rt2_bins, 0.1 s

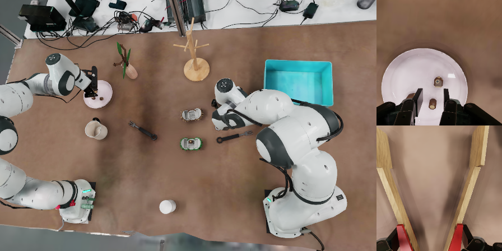R 467 -256 2, 4 -2 -100, -35 -94 1, 85. L 556 478 92, -1 -2 -100, -98 -18 1, 34. Camera 31 -244 1247, 27 15 -95, 4 -99 -14

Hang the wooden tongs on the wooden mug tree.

0 128 128 128 128 128 128 10 128 128 125 128 128 128 159
